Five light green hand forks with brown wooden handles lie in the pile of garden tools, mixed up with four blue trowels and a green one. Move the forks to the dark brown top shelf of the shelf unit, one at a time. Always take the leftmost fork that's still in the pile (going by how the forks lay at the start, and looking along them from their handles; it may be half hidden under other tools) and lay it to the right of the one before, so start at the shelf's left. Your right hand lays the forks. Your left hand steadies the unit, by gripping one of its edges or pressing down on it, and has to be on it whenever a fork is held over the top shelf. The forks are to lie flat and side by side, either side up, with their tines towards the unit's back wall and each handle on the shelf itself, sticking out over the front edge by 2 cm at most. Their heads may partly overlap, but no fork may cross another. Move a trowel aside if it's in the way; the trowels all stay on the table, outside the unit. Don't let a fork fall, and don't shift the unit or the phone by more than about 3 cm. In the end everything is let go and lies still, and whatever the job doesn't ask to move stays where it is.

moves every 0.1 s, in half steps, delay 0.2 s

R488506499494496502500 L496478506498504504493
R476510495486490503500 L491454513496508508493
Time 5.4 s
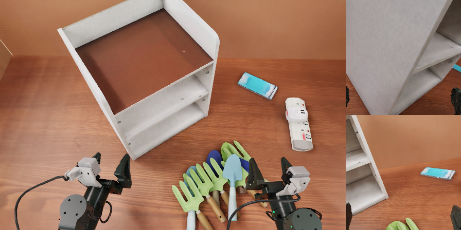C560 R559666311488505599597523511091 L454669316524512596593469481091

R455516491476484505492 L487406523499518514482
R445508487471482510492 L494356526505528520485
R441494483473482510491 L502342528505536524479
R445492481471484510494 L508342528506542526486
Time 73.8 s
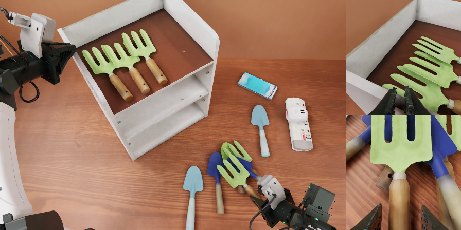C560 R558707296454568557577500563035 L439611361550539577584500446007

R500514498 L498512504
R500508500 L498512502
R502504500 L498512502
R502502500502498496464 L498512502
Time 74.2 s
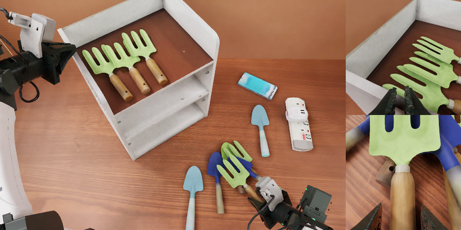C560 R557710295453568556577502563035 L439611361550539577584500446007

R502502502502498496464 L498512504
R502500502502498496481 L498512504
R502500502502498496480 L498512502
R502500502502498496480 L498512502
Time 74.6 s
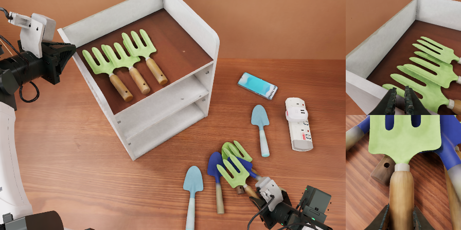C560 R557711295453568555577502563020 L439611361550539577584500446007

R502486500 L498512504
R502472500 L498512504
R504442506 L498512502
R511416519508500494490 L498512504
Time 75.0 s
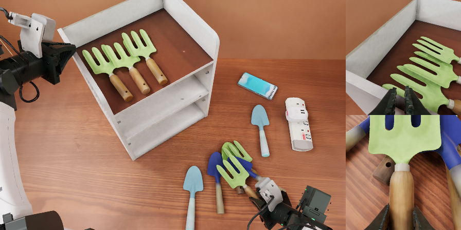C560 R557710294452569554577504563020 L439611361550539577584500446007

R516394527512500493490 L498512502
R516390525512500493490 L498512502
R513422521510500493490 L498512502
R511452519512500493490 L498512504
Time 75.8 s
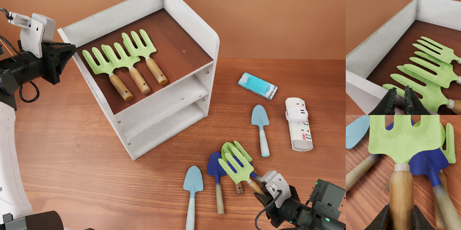C560 R557694294453569555577502564020 L439611361550539577584500446007

R506484508 L498512502
R504490504 L498512502
R502494502 L498512504
L498512502
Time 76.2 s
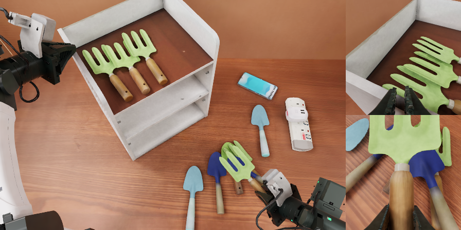C560 R557692295453569556577501564020 L439611361550539577584500446007

L498512502
L498512502
L498512504
L498512502
R491480511500502502490 L498512502
R479462519498502504490 L498512502
R462430534495506510490 L498512502
R453412545491512515490 L498512502
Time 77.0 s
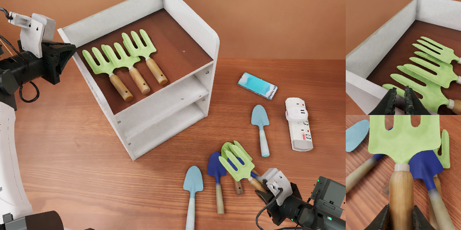C560 R557690296453569555576499565020 L439611361550539577584500446007

R449400551489518517490 L498512502
R451400553487522517490 L498512504
R453404555483526519490 L498512504
R453408557483526517490 L498512502
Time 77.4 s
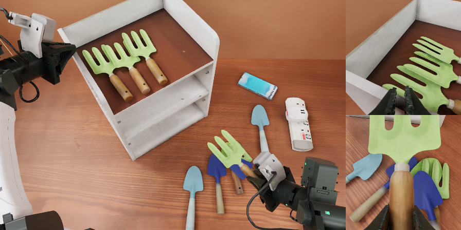C560 R547674303449566555574501568020 L439611361550539577584500446007

R453408557483524517490 L498512502
R453406557485524515490 L498512502
R453408555485522515490 L498512502
R451404555487520515490 L498512502
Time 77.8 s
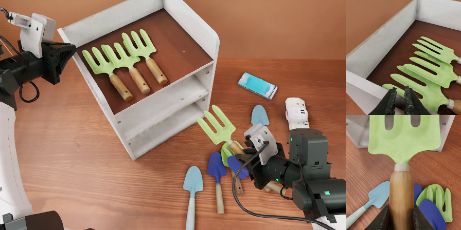C560 R538657312446565553576511564020 L439611361550539577584500446007

R449404557487520515490 L498512504
R449406557487520515490 L498512504
R446412563487518515490 L498512502
R442418572489518515490 L498512504
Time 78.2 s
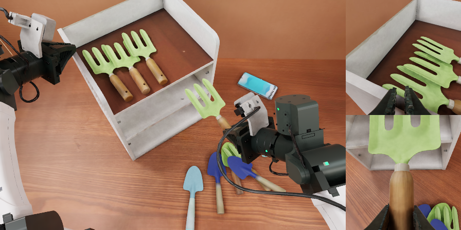C560 R528639320444564553578519559020 L439611361550539577584500446007

R437436584491516511490 L498512504
R433452592490514509490 L498512502
R432474602492512504490 L498512502
R432490608494510502490 L498512504
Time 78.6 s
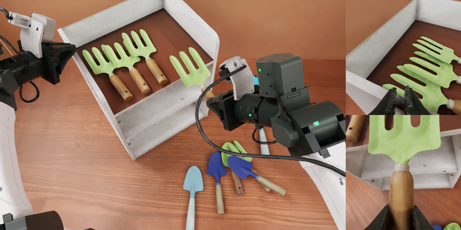C560 R517624332442562553579526555020 L439611361550539577584500446007

R432504610494510500490 L498512504
R431510612496508498490 L498512504
R438524602496508498490 L498512502
R445534591496506498490 L498512504
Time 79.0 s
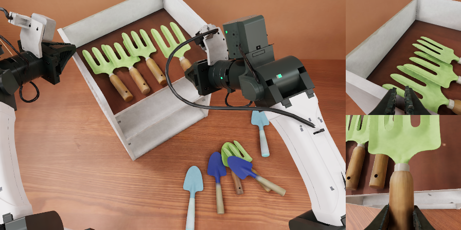C560 R505620349442563552579529553020 L439611361550539577584500446007

R464546562494506496490 L498512504
R475548544494504496490 L498512502
R487534521496504496490 L498512502
R493518512 L498512504
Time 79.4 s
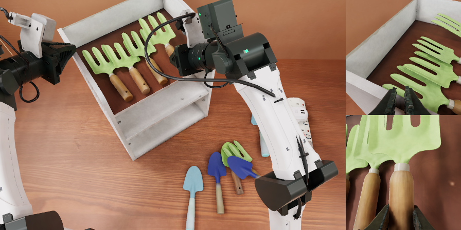C560 R497625363443565551580529552020 L439611361550539577584500446007

R494510508 L498512504
R494510508 L498512502
R494510508 L498512502
R494510508 L498512504
R494510508 L498512502
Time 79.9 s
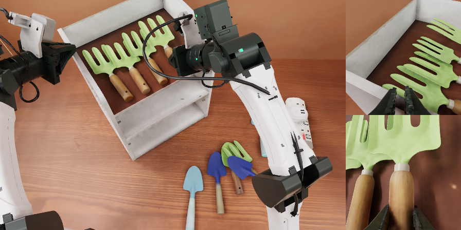C560 R497627364444566550580529552020 L439611361550539577584500446007

R496510508 L498512504
R498510506 L498512504
R498504504 L498512502
L498512504
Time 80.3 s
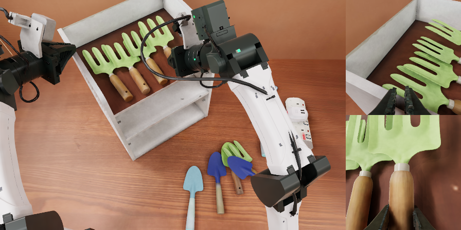C560 R496628364445566551581529551020 L439611361550539577584500446007

L498512504
L498512502
R500506498498500500509 L498512502
R500510498 L498512504
R500514498496498498500 L498512504
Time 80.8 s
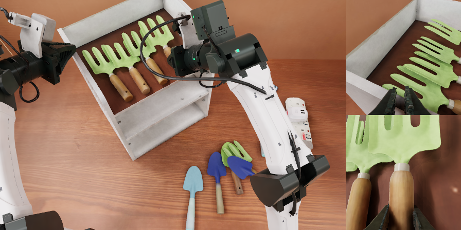C560 R496628365445566551581529550020 L439611361550539577584500446007

R504518494494498496500 L498512502
R504512494 L498512502
R504512494 L498512504
R504512494 L498512502
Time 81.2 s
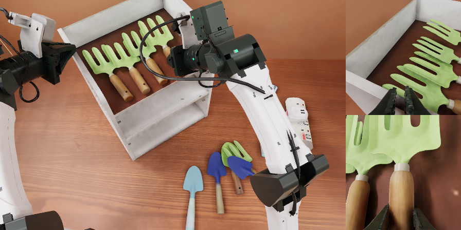C560 R495629365445566552581529550021 L439611361550539577584500446007

R504512494 L498512502
R504512494 L498512504
R504512494 L498512504
R504512496 L498512502
R504512496 L498512502
R504510496 L498512502
R502508498 L498512504
R502506498498500498514 L498512504
R502500500498500500513 L498512502
R502500500498500498520 L498512504
R504498504500502498513 L498512504
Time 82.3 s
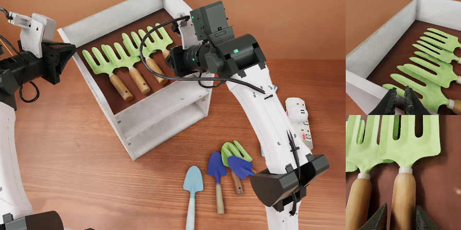C560 R495629365444566550581529551030 L439611361550539577584500446007

R503492510504502502507 L498512502
R503484514508504504500 L498512502
R503470512510506505500 L498512504
R503456510514506507500 L498512504
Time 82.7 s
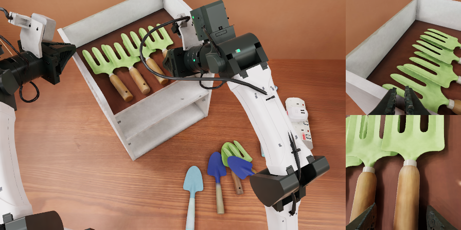C560 R495628363444567549581530551046 L439611361550539577584500446007

R508442504515506509500 L498512502
R512430495515506509500 L498512504
R532424462510504507500 L498512504
R548428437504502502500 L498512502
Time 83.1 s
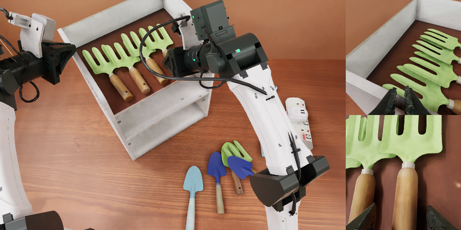C560 R496627363445567550581529551046 L439611361550539577584500446007

R561452406504496498500 L498512504
R566460396512492497500 L498512504
R578488403516488495500 L498512502
R583510419514484493500 L498512502
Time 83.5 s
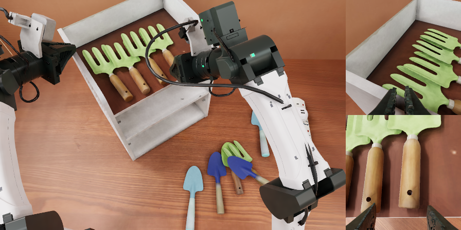C560 R502625352447571547582529550046 L439611361550539577584500446007

R584538435512482491500 L498512504
R581552445512478491500 L498512504
R577554447512476491500 L498512504
R577548445514474493500 L498512504
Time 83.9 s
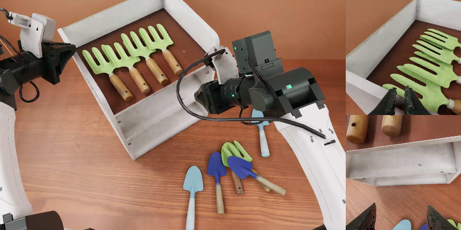C560 R517632338450574544581523554046 L439611361550539577584500446007

R575546445516474493500 L498512502
R573548448518474493500 L498512504
R571550450518472493500 L498512504
R573552452518472493500 L498512504
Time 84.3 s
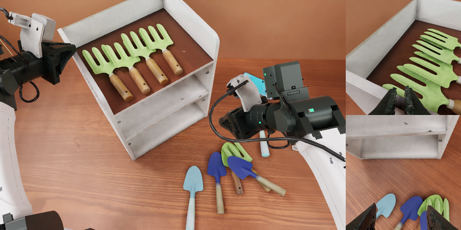C560 R532646328452579539578519559046 L439611361550539577584500446007

R573554452517472491500 L498512504
R571556450515470491500 L498512502
R571558448515470491500 L498512502
R571560452517470489500 L498512504
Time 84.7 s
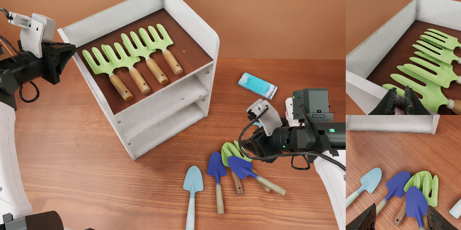C560 R547658319454582535574514565046 L439611361550539577584500446007

R571560452517470489500 L498512504
R573562454517468489500 L498512502
R575564453517468487500 L498512504
R575568455517468487500 L498512504
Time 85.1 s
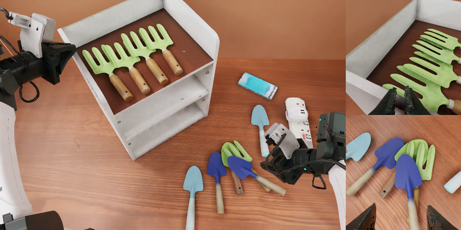C560 R562671309456585530569511571046 L439611361550539577584500446007

R546544473515474491500 L498512502
R519520491514478493500 L498512504
R504500504514486495500 L498512504
R502498506510494497500 L498512504
